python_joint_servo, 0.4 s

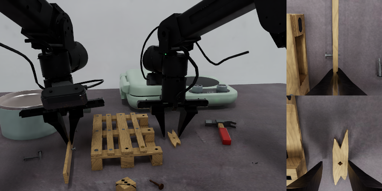R joints 28 129 104 -65 -1 29, 382 -94 21, 0 2 -100, -1 -100 -2, 35. L joints -24 114 84 -59 5 154, 342 145 38, -1 -9 -100, -5 100 -9, 6. Camera -227 59 315, 94 -13 -30, -13 -99 0
right.servo_j([0.489, 2.243, 1.821, -1.132, -0.009, 0.498])
right.gripper.move(0.035)
left.servo_j([-0.412, 1.981, 1.458, -1.022, 0.079, 2.692])
left.gripper.move(0.006)

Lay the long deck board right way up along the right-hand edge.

right.servo_j([0.485, 2.223, 1.909, -1.260, 0.011, 0.503])
right.gripper.move(0.036)
left.servo_j([-0.317, 1.819, 1.184, -0.787, 0.369, 2.767])
left.gripper.move(0.000)
